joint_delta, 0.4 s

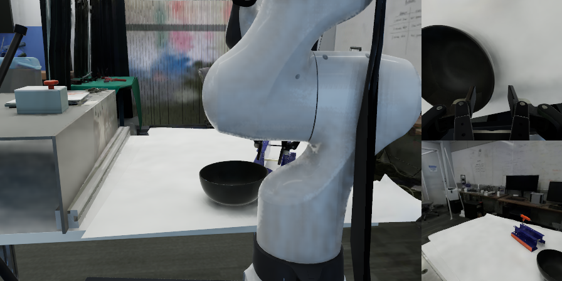R joints -2 -18 -3 -159 13 141 -1, 374 -3 111, 2 16 -99, -24 -96 -16, 46. Camera -444 99 358, 97 4 -25, 4 -100 0

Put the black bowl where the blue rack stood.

R505507492490518527469499
